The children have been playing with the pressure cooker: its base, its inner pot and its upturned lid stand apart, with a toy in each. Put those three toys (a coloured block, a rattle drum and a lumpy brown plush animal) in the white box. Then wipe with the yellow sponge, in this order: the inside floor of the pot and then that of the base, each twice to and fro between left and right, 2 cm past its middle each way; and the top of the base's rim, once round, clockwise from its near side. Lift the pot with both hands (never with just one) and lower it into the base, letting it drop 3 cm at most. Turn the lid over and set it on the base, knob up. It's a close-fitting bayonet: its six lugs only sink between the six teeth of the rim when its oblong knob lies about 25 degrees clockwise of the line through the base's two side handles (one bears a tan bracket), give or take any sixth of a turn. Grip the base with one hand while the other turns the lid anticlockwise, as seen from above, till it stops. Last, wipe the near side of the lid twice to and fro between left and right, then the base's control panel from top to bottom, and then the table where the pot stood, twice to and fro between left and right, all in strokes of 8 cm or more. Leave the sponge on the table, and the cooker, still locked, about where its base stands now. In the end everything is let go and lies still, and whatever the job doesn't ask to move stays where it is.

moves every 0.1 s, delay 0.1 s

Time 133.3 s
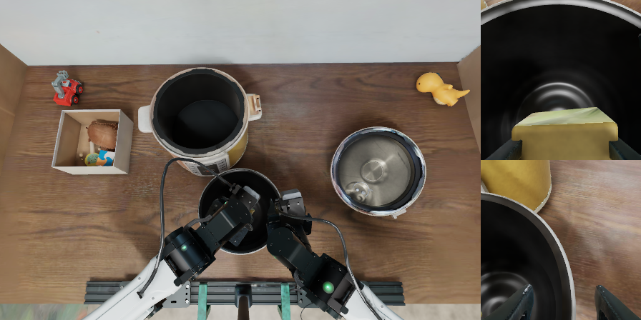C574 R524675275483558580598502519042 L501681268538583542579494439046

R504524502497500499500 L512528508500499496490
R505523501497500499500 L511522507500499496490
R504519500497500499500 L504525499496498499490
R504514500 L501527494494498500490
R504512500499500499500 L500528492493498500490
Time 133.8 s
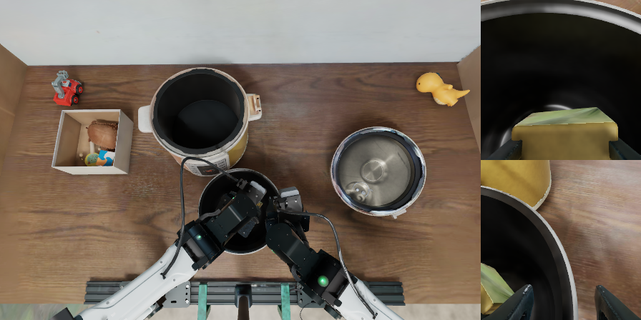C574 R524678276483558580598502519042 L507688273542579544580491440046

R504510500 L500525491493498499490
R504510500 L499523491494498499490
R505511500 L499521490494499499490
R504510501499501499500 L499521490494499500490
R504508501 L499520491494499500490
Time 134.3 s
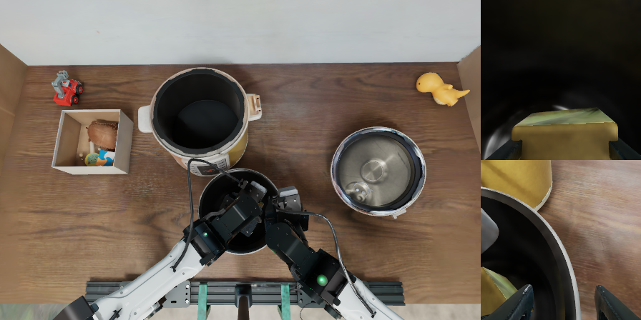C574 R523678277483558580598502520042 L508693273541580543582488444046

R504507501 L499520490494499500490
R504507501 L498517491495500500490
R504507501 L497514491495501500490
R504506501 L497512491496501500490
R504506501 L497512491496501500490
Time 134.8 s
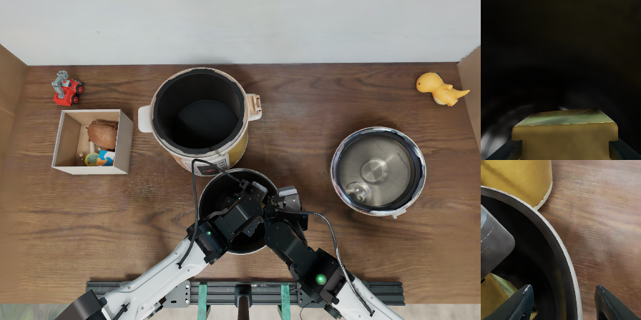C574 R523678277483558580598502520042 L509696273541581542583487445046

R504506501500501501492 L496512492496501500490
R505506500500501500492 L496512492496501500490
R505508498499501499483 L497509493
R503506498499500499483 L498505496
R502503499500500500483 L499502499
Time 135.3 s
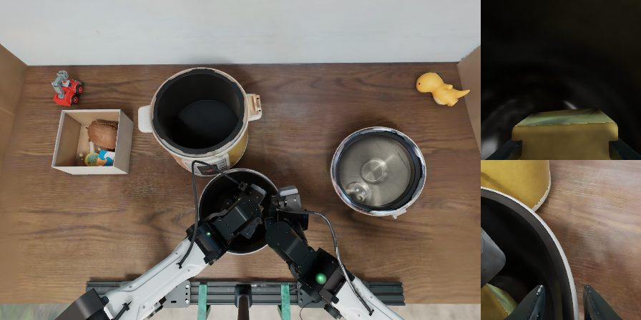C574 R524679277484557580598502519023 L508698271541582539582485445046

R502502499500500500487
R501502499499500500489
R501502499499500500490
R501502499499500500494
R501502499499500500494
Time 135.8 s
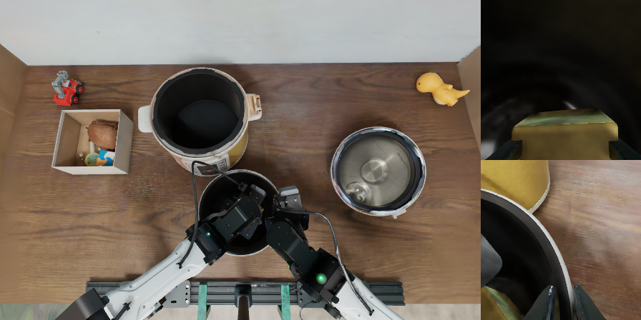C574 R524679278483557580598502518014 L508699271542583538582484445046

R500502499500500500494
hold
R500502499
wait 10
L505506496498495495490
L510512493494491490490
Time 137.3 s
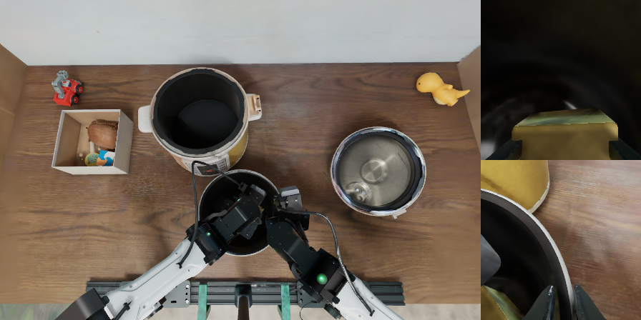C574 R524679277483557580598503518014 L508699271542582539582484445046

L509517490492490492490
L509518489491492494490
L506517492494496499490
L502518495496500503490
L493514504500505510490
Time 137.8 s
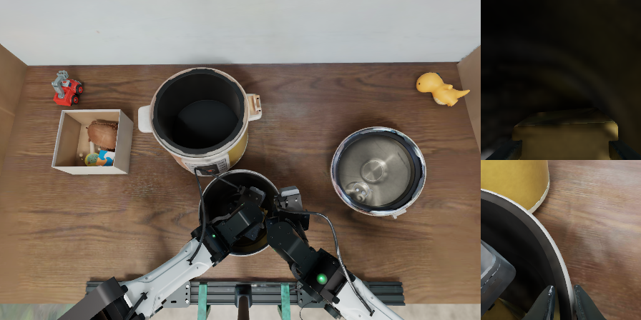C574 R524679277483557580598503518014 L511705269544581538585475454046

L485509513503509517490
L478513512503514523490
L471515513503515525490
L467512511503516527490
L462510511502516528490
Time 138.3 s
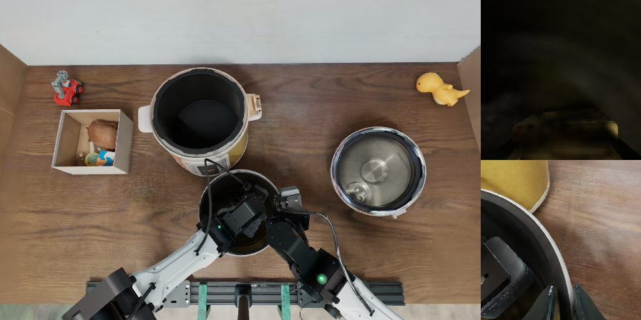C574 R524679277483557580598503518014 L508708270534589532582489444046

L461504511501516529490
L462499510500516529490
L470493504499513523490
L478489499498511516490
L492497496500503502490
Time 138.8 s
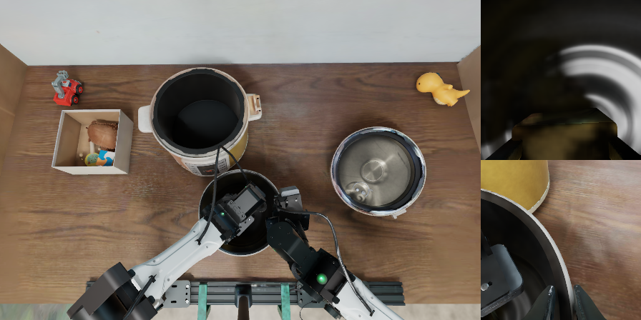C574 R524679277483557580598503518014 L496708270511597523570509429046

L504505496501497489490
L509506495501492483490
L512505494498489480490
L519501494496486478490
L524497494495485477490
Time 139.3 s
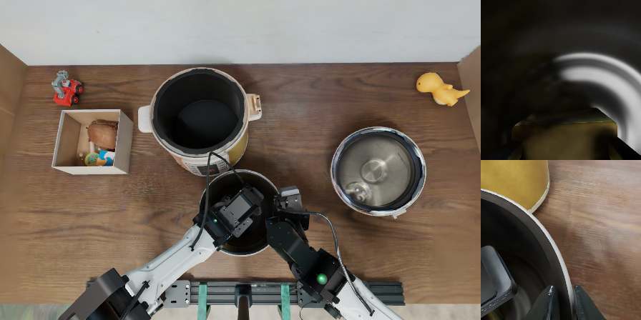C574 R524679277483557580598503518014 L499709271524593529574503433046

L531492495495483477490
L535488497496482478490
L530489495498485482490
L518496493499487488490
L496507497499495502490
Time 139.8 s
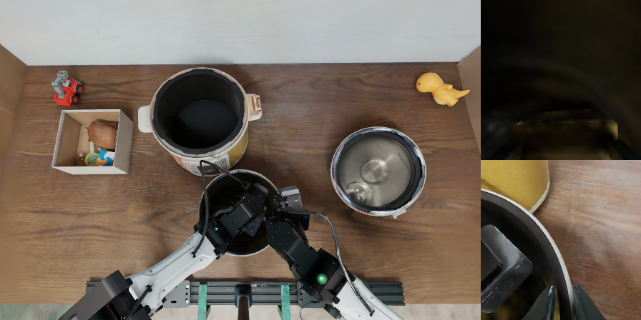C574 R524679277483557580598503518014 L511705272542583537583481448046

L483512503500503512490
L475516504500509519490
L472516506500513523490
L467513509501514526490
L464510510501516528490
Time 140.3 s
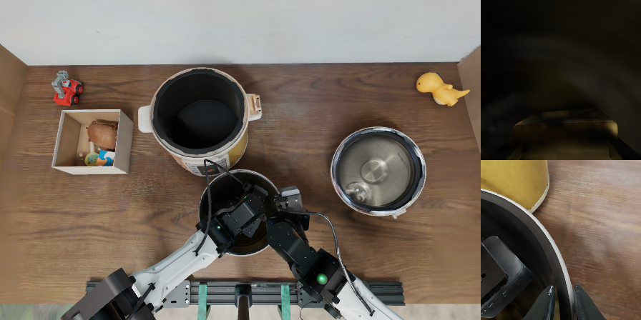C574 R524679277483557581598503518014 L507708271534588533582490444046

L463504510500516528490
L462499510500515529490
L470493504499513523490
L477489498498511517490
L491497496499503502490
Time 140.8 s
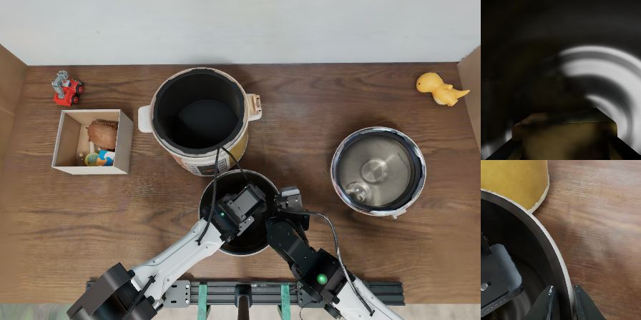C574 R524679277483557581598503518014 L496708270511597523570509429046

L504505495501497489490
L510507495500492482490
L513506494497489480490
L519501494496486479490
L524497494495485477490
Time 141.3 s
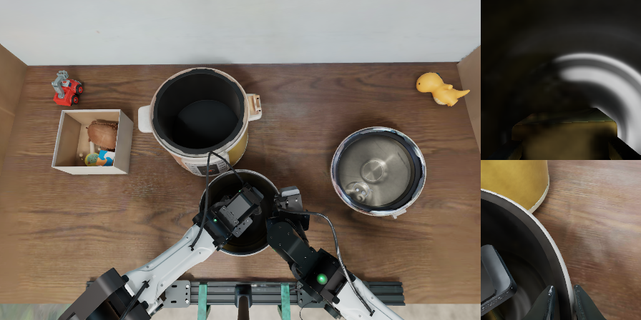C574 R524679277483557581598503518014 L499709271524593529574502433046

L531492495496483477490
L536488496496483478490
L530488494497484481490
L519492493497484485490
L508481498502490489490
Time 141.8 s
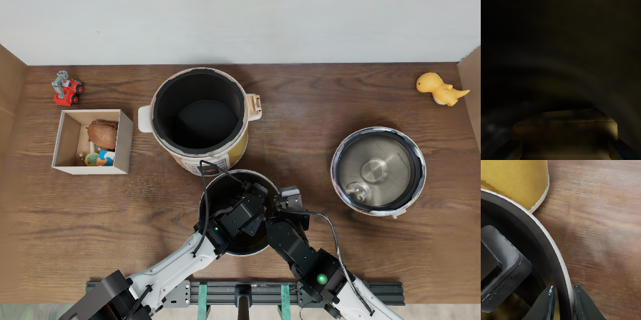C574 R524679277483557581598503518014 L511706272542583537583481448046

L505464504507497491490
L500452509510502495490
L492448512510504499490
L486446517507502500490
L483439524506498498490
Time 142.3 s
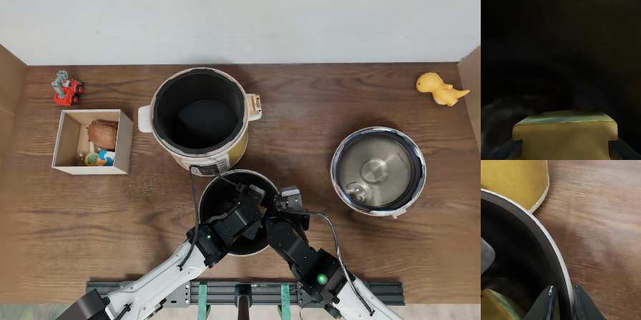C574 R524679277483557581598503518014 L509697271544580540585479451046

L485430520506495500490
L487425514506494502490
L492420506509495505490
L494417501511496507490
L496430489508500509490
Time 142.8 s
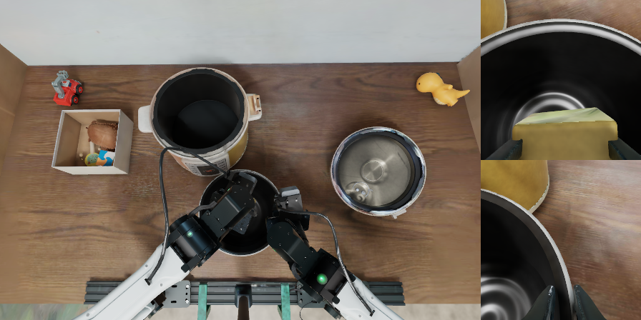C574 R524679277483557581598503518014 L501675273533585542589487456046

L498444481504503511490
L498464488504502507490
L502477499505500502490
L500488504504499500490
L500490503503499500490
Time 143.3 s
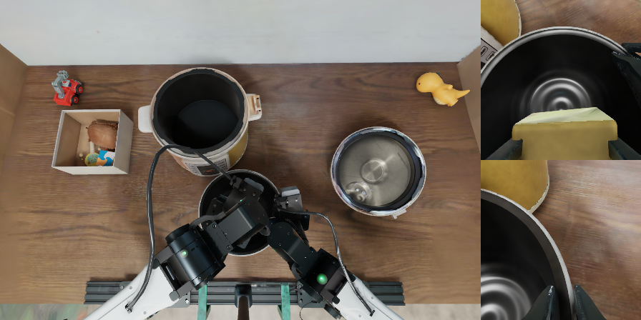C574 R524679277483557581598503518014 L500661267525587542588498452046

L501489503503499499490
L501489503503499499490
L501491502
L500494501
L499497500
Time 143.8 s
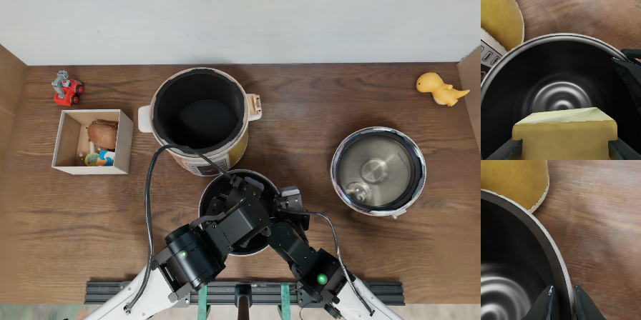C574 R524679277483557581598503518014 L500659268525586544588499453046

hold
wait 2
L498495505500502500490
L495492511500504499490
L490487522502504498490
L484486530502503499490
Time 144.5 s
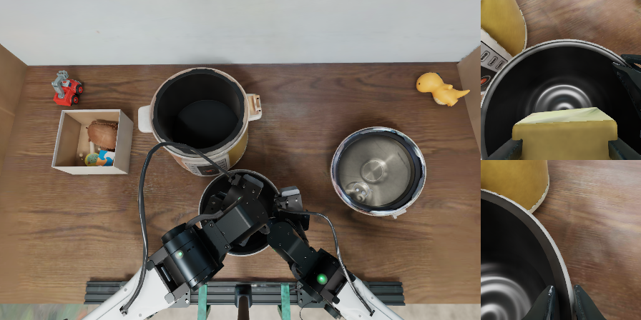C574 R524679277483557581598503518014 L499657270525585545588499453046

L488487527502503499490
L488487528502503499490
L487490530502503499490
L484488534502502499490
L490492524501503499490
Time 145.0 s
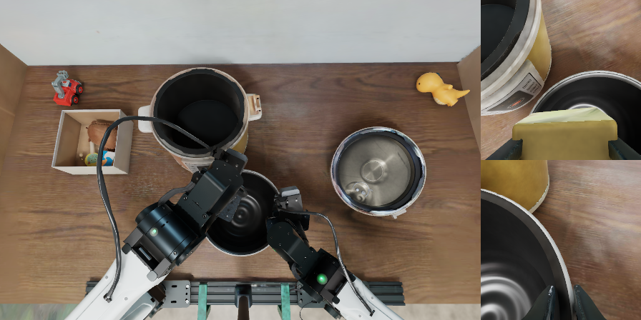C574 R524679277483557581598503518014 L492650283525583550590500455046

L491493525502503499490
L489493529502503498490
L484490537502501498490
L490493527
L491495527501502498490
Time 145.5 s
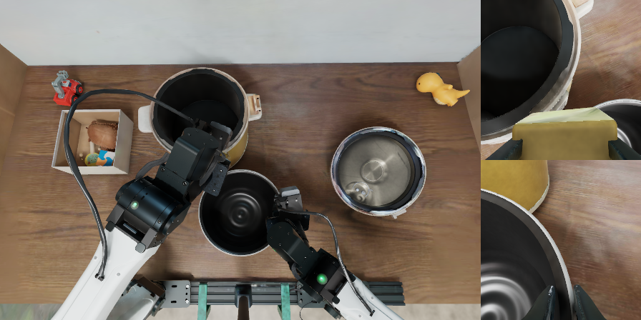C574 R524679277483557581598503518014 L485645295524580554591501458046

L489495531501501498490
L484495539501498498490
L490498528
L490501528500499498490
L488503533499498498490
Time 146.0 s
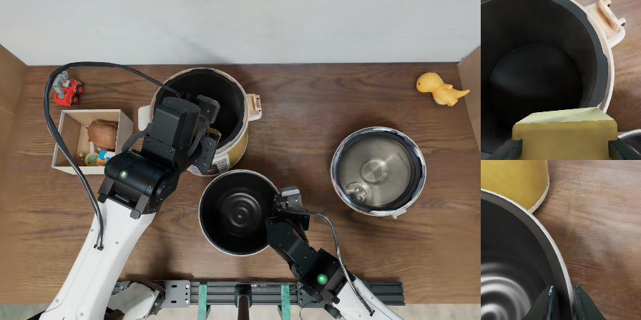C574 R524679277483557581598503518014 L480642307523579557593501462046

L483504540499496498490
L481514539496493499490
L481521536495491500490
L481526534494490500490
L484534526492490500490
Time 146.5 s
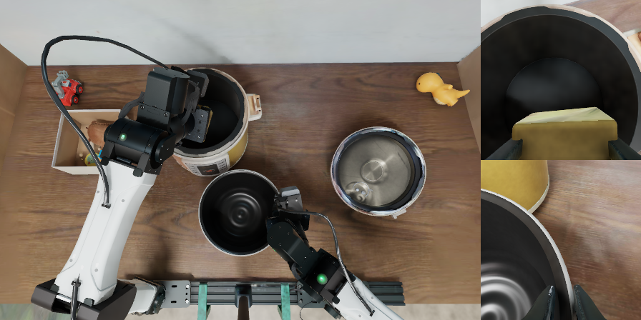C574 R524679277483557581598503518014 L475645322518580557596500471046

L487541519491491501490
L490545514491492501490
L492538511492493501490
L497542511493494500490
L502548512493494499490
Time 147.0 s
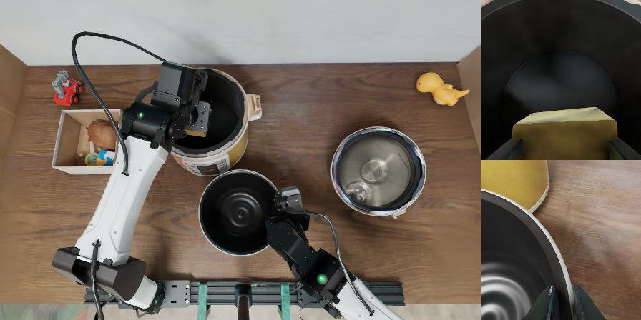C574 R524679277483557581598503518014 L473657328512585552598499480046

L506554512493495499490
L504546507492496500490
L508542510494496499490
L513536514498496497490
L513531512499497497490
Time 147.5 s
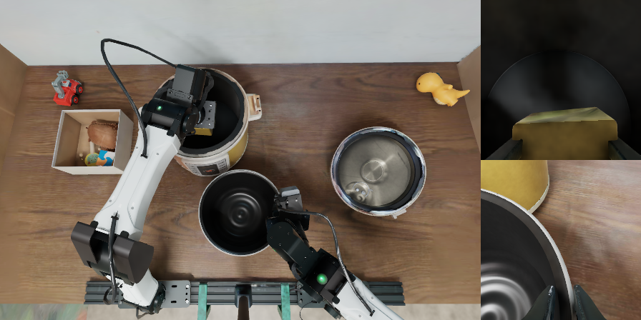C574 R524679277483557581598503518014 L475669335510586550599496486046

L511533504496498498490
L509534499494499499490
L508535497494499499490
L508535496494499500490
L506532496494499500490
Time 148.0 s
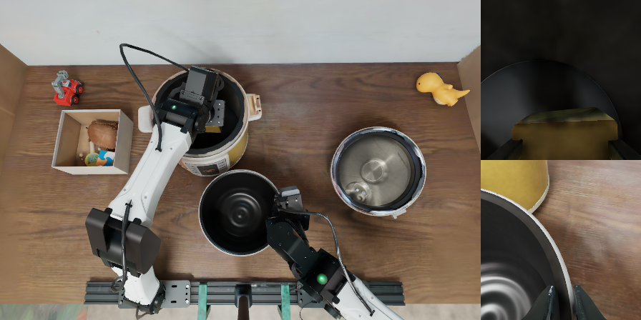C574 R524679277483557581598503518014 L480676338512586550599493488046

L505529496495500500490
L504527496495500500490
L503527496495500500490
L504527496495500500490
L504527496495500500490
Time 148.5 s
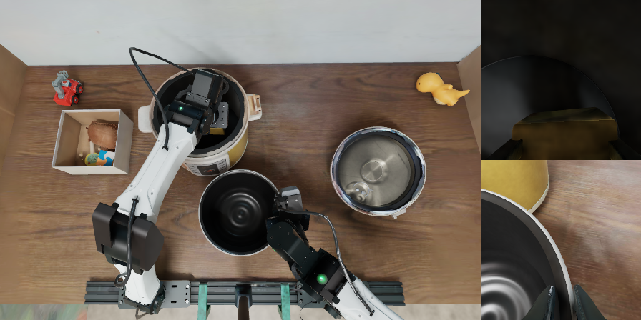C574 R524679277483557581598503518014 L482680338512586549599492489046

L503525495495500500490
L501522495495500500490
L500520495496500500490
L500520495496501500490
L500520495496501501490
